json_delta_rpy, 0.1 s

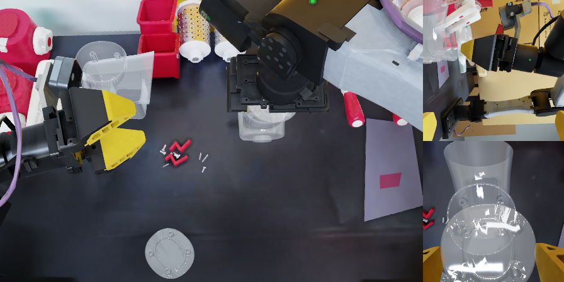R 269 -76 180, 25 -4 -97, 0 -100 4, 70. L 205 103 229, 29 -96 -1, -7 -3 100, 92. Camera -14 4 726, 37 0 -93, 1 -100 0

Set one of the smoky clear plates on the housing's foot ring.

{"right": {"position": {"x": 1.4, "y": 0.3, "z": -2.8}, "grip": 0.63}, "left": {"grip": 1.00}}
